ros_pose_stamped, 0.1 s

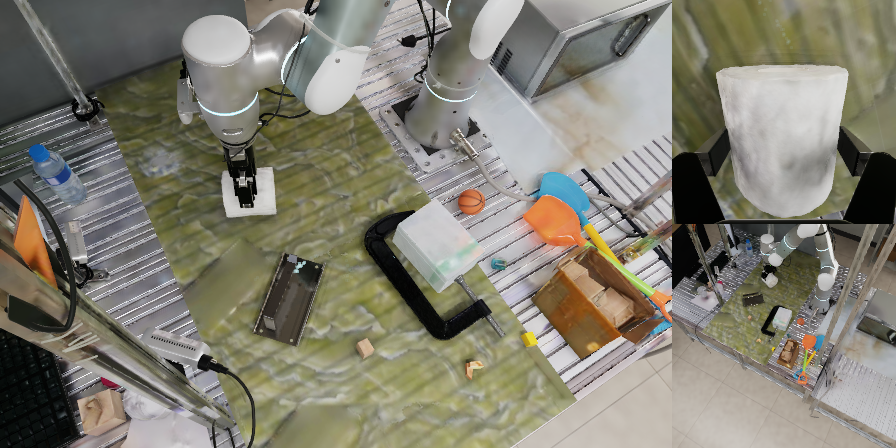R -17 -510 68, 0 1 -100, 92 -40 0, 91. Camera 536 -654 1003, -37 26 -89, 49 87 5
pose: {position: {x: -0.0170, y: -0.5095, z: 0.0679}, orientation: {x: -0.836, y: -0.549, z: -0.002, w: 0.002}}
gripper: {position: 0.0913}

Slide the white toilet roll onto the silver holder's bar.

pose: {position: {x: -0.0168, y: -0.5098, z: 0.0708}, orientation: {x: -0.835, y: -0.550, z: -0.002, w: 0.002}}
gripper: {position: 0.0517}
